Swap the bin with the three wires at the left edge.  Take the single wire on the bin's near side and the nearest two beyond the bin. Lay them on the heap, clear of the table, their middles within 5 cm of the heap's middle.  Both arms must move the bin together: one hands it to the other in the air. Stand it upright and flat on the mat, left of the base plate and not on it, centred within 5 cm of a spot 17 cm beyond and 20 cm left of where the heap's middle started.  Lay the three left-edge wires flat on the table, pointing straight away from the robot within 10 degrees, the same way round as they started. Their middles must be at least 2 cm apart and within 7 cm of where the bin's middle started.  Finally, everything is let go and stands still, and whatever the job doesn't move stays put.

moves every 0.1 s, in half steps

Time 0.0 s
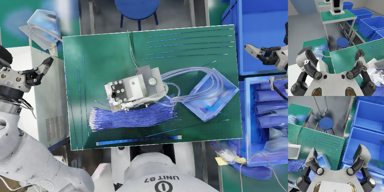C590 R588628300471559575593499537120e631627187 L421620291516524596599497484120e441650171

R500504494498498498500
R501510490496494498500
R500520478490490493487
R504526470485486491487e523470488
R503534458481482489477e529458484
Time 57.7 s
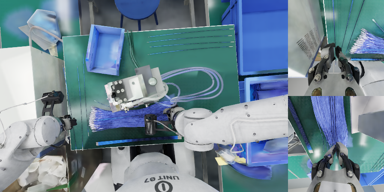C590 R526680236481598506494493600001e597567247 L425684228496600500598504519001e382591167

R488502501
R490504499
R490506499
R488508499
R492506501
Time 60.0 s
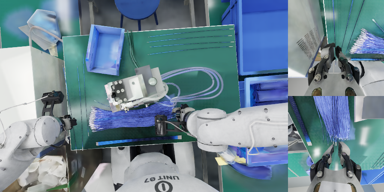C590 R537679236482598505493494600014e607563242 L425684228496600500598504519001e382591167

R575496495496500498500
R548496499
R548498499
R560500500
R574500501498500500500
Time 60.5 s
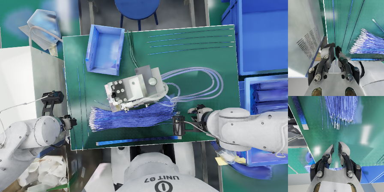C590 R553679235483599503492496600014e620560231 L425684228496600500598504519001e382591167

R550498502
R550498506
R562498504
R574500507e558504422
R546498507e538508447
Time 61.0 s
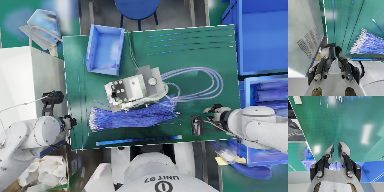C590 R567679236483599502491496600014e631559217 L425684228496600500598504519001e382591167

R545496515500510500500
R561496518496512500500
R555496520498510500500
R544490527498518500500
R544486533494526500500
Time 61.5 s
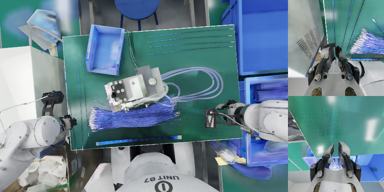C590 R579677240484599500503500600014e635557208 L425684228496600500598504519001e382591167

R541484545492534499500
R535484549490538499500
R533482550490536497500
R533482550490536497500e498504506
R531484546488536499500e499504508
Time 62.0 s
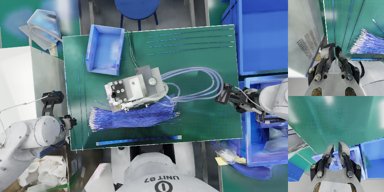C590 R588673251484599495536510593014e635555208 L425684228496600500598504519001e382591167

R529484546488538501500
R529484548490536499500
R527482548490536499500
R517476545488536501500
R507470547488536503500
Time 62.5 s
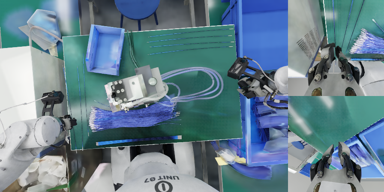C590 R593667261479597490564521574014e632554212 L425684228496600500598504519001e382591167

R491462547489534507506
R481456545491534509506
R475452544491534511506 L502490506502500498500
R473450546489534511500 L503478510502500494500
R473450546489534511500 L505456520503502488500
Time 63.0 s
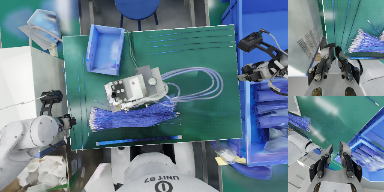C590 R586655272466593489581535547021e629552216 L427681230500600501598500519001e382587167

R471452546489534511500e493504512 L506438526501502484500
R475458540491530509505e497506510 L502432532503502484500
R478464535493524510505 L500434534505502486500
R480468529493522510500 L492434533505502490500e509424509
R474458534493526510500 L503418540505502482500
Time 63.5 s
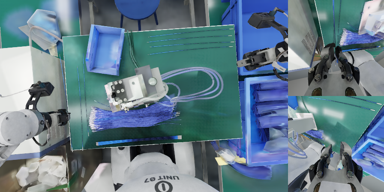C590 R580645281455589491586546522026e627552218 L431664236517599502597483516001e382566171

R469448540491528509500 L507402547504502476500
R461434539493522508500 L510396553506502476500
R457426537496516506500 L518398553508502478500
R452412533500508504500 L531400550507502480500
R448404530 L537402549505502480500
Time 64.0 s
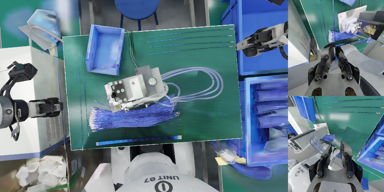C590 R569627289449586494586551506026e622547221 L438638247537593505592463513001e383562171

R444398528 L543406545503502482500
R444398530 L541410543503502486500
R438406526 L543410543503502486500
R430414521 L543408543503500486500
R429436511 L540426535503500490500
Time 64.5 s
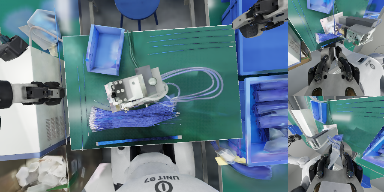C590 R553604295449586495585551506026e611539224 L451615257550586506586450511001e388550179

R433454507 L538442529503502492500
R438466502 L538450525502502494500
R432472499 L543456521502500496500
R428478497 L549464515
R428482495 L553468514500500498500
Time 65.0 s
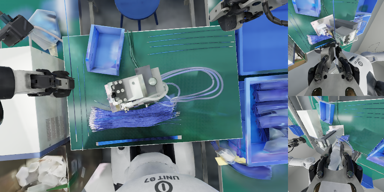C590 R538596295449586495586551507026e602536227 L462604262554584506583446510001e393543185

R452488497 L535478511
R452488497 L537486509
R440484498 L554486508
R424482495 L566484507
R450490496 L544492503
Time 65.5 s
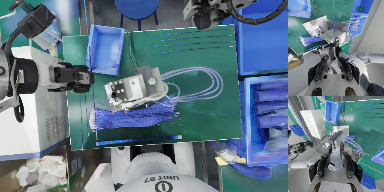C590 R522591293449586495586551507026e593533229 L476599264555584507583445510001e399536191

R450492496 L544496503
R438490498 L558496504
R428490495 L564494503
R450494496 L544498501
R460498497 L536500503
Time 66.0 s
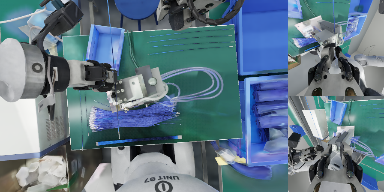C590 R509589293449586495586551507026e585533231 L488598265554584506583445510001e404532196

R462500499 L534500504
R462500497 L532500504e511500519
R470500498 L524500504e507502517
R476500498 L520500503
R482500501 L516498503
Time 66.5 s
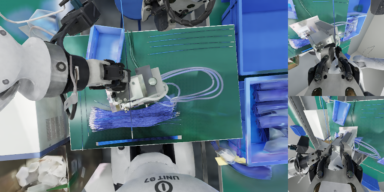C590 R502589292449586495586551507026e580533232 L495598265554584506583445510001e407531200

R484500501 L512498503
R486502499 L510498505
R486502499 L510500505
R486502499 L512500505
R486502499 L512498503
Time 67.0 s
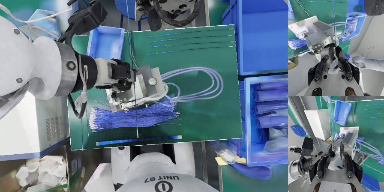C590 R499589292449586495586551507026e578533232 L498598266554584506583445510001e409531201

R490502499 L508498503
R494502502 L502498502
R498500502
L500498504
L500498504
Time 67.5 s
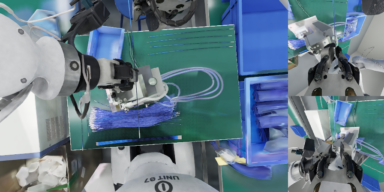C590 R498589292449586495586551507026e578534233 L499598265554584506583446510001e409530201

hold
hold
hold
R492510499
R488518499
R484524497
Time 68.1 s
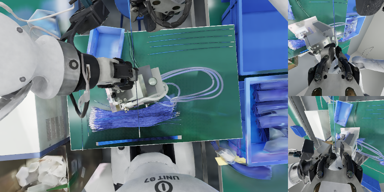C590 R496591292449586495586551507026e577534233 L499598266554584506583445510001e409530201

R482524497
R484522497
R488518497
R490514497
R494508498
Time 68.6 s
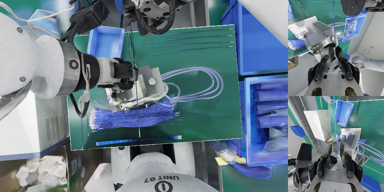C590 R493595292449586495586551507026e575535234 L499598266554584506583445510001e409530201

R496508498
R494510500
R492512497
R492512497
R496508498498502500474
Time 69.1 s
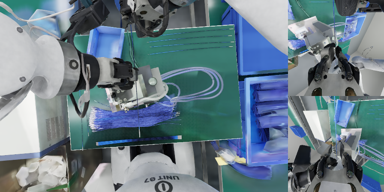C590 R492597291449586495586551507026e575536235 L499598266554584506583445510001e409530201

R498504500498502500474
R500502500500500500485
hold
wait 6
L500500498500502498518
L500500500500502498518
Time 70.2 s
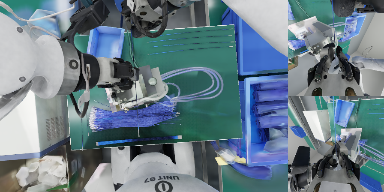C590 R492597291449586495586551506002e575536235 L499598266555584506583445510010e409530201

L498500500500500500513
hold
hold
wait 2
L494494500
L488490499
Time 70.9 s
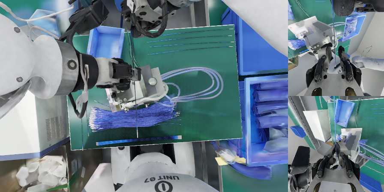C590 R491597291449586495586551506001e576536235 L498597266555584506583445510017e409531201

R512500501 L472486498
R526500500 L458486499
R552502502 L442484500
R568504503 L432486497
R554504502 L452490501
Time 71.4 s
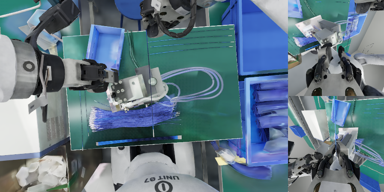C590 R501598292449586495585551506001e582535233 L486594265554584506583445510017e403533195

R552504500 L458498499
R564506499 L452506493
R578504504 L444510492
R550502502 L466506494
R548504499 L469512492
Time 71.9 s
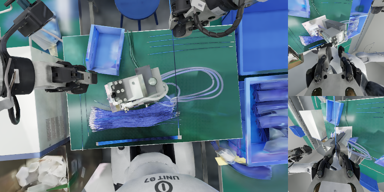C590 R515599292449586495586551506001e592535230 L475596264554584506583445510017e398537190

R562506498 L459520487500500502500
R578506504 L449524486
R550504502 L469514490
R548510497 L471520488500500502500
R561516494 L463530483500502506500
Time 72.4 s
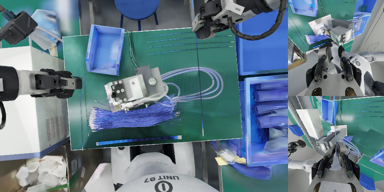C590 R530601292449586495586551507001e601535227 L465601261552585507584447510017e393542185

R576520497e553518486 L457536481
R546512497e535514492 L475522486
R540516495 L475524486498500502500
R553528490 L465532482
R571534491 L459538479500500504500
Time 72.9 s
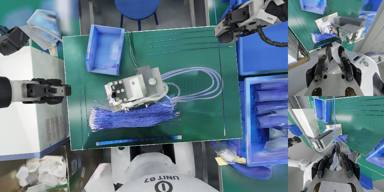C590 R544606290449586495586551507001e610539224 L455609257550587506586450510017e389548180

R545522493 L477524486
R543522493 L481524485498500504500
R553530490 L471536480498500506500
R565538489 L467542478498500506500
R543526491 L481526485
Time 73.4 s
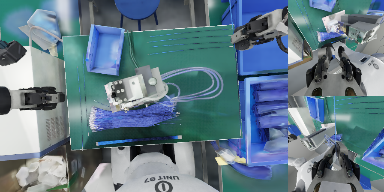C590 R557613289449586495586551506001e618542220 L448617253546589505588454510017e386555176

R539530491 L485530483500500506500
R547540487 L480544477499502510500
R555548486 L480550473497502510500
R543554483 L484552471499500512500e495516484
R531562480 L488556469499500514500e497510486
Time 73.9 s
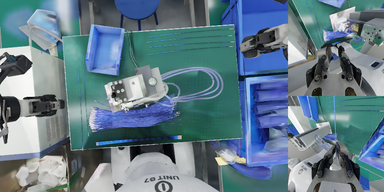C590 R568624286449586496586551507001e625547217 L442629248537593505592463510017e384560172

R524560478 L490552471497502516500
R514564475 L494552474497502514500
R506568474 L492554471499502516500e496510494
R502574470 L494554470497502514500
R501550480 L497534480497500508500
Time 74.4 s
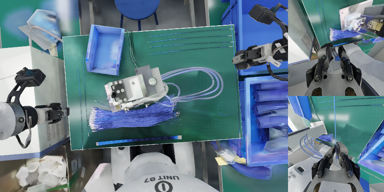C590 R570639280449586495586551506001e629552216 L439641242524597504596475510017e383562171

R499550480 L495536480497500510500
R497560480 L494546477499500514500
R496574470 L492556469497502516500
R498550478 L496538476497502510500
R491548479 L496540478497502510500
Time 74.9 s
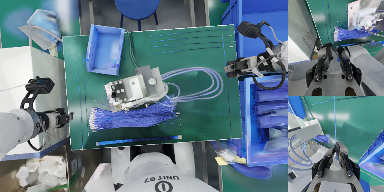C590 R569652276449586496586551506001e630557217 L437652237514599504598485510017e383562172

R483560483 L491550479497500512500
R480572473 L492560471495500514500
R487546481e501522512 L495538480497502508500
R481542483e499522516 L497538482498502506500
R469552486 L495548486499500508500
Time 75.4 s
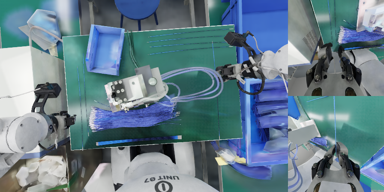C590 R565665273449586496585551506001e630561221 L435663234506600504599494510017e383563175

R464566477 L496560478495502510500
R475544482 L497540482495502508500
R477542484 L497542484496500506500
R475546490 L495548492498500506500
R477548486 L493550485496500506500
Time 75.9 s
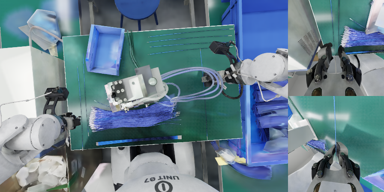C590 R558677269449586495586551506001e626566228 L434674232500600502600500509017e384563183

R485534491 L495536490
R488526493 L497530492498500504500
R490524495 L496528496
R492522495 L496526494
R494518498 L496520494498502502500
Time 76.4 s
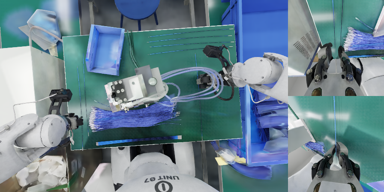C590 R555683268449586495586551506001e624569231 L433681230498600502600502509017e385564189

R496514498 L496516496
R498510498 L498512498500500502500
R498510500 L498512498e507494519
R500510500 L498512496e508494523
R500510500 L496514496498502504500
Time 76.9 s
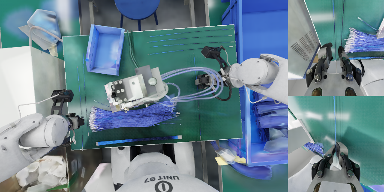C590 R555686268449586495586551506001e623570233 L433684230497600502600503509017e386563192

R500506500 L496512498
L498506498
hold
hold
hold
R500502500500500500514 L500512500
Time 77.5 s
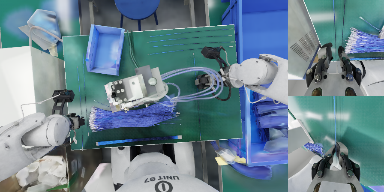C590 R555686268449586495586551506002e622570233 L432685230496600502600504508017e387563194

R500502500500500498507 L500522498
R500502500500500500508 L500524496
L500520496
L500514498
L500510498
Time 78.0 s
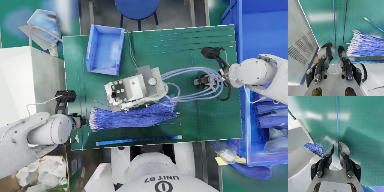C590 R555687268449586495586551506011e623570233 L432690230496600501600504508017e388565197

R506492500 L500508500
R510484501 L500506500
R518468503 L500506500
R524458502 L500506500e507494513
R516470505 Le507492513
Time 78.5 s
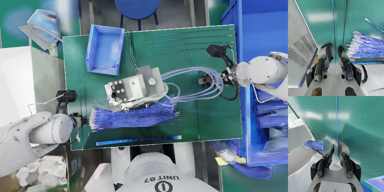C590 R558680268449586495586551506011e625568229 L433691230496600501600504509017e388565199

R510482503 L498502500
R510484499 L498504500
R508488501 L498504500500498500483
R502494502 L498504500500498500483
L500504498500500500492
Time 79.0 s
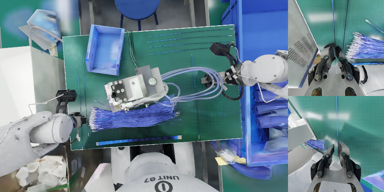C590 R560678269449586495586551506011e627566227 L432692230496600502600504509001e389565199

L500502496
L500502496
hold
L500490496
L500480496
L502482500
L506484502
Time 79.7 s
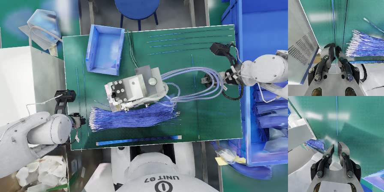C590 R560678269449586495586551506011e627566227 L432689230495600501599505509001e388563198

L508484501
L508486501
L508488501
L508488499e506486504
L510486499e508484505
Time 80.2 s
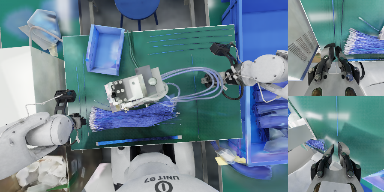C590 R560678269449586495586551506011e627566227 L434686230495600501599505509001e389562198

L508486501
L504492500
hold
hold
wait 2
R504490504 L504490504500500496500
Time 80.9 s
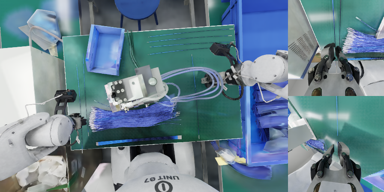C590 R560678269449586495586551506011e627566227 L435684230496600501600504509001e389560197

R509480509 L503482508
R516456523500500500505 L505462518501500490500
R524438532500500500505 L508448525501500484500
R531418546504502500508 L509426539505498480500
R537406551504502500505 L509414545506496476500
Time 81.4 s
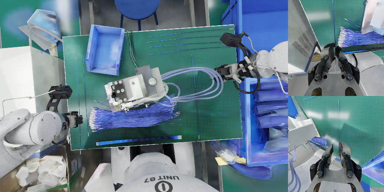C590 R564666273449586493586551507017e628562223 L438674232506600500599494508001e387557189

R538400555502502500508 L508406551506496474500
R540400555502502500505 L508404553506496474500
R528398554504502500507 L512402553508498476500
R516398551 L512404551506498476500
R495398544 L517404547506498478500e495512484
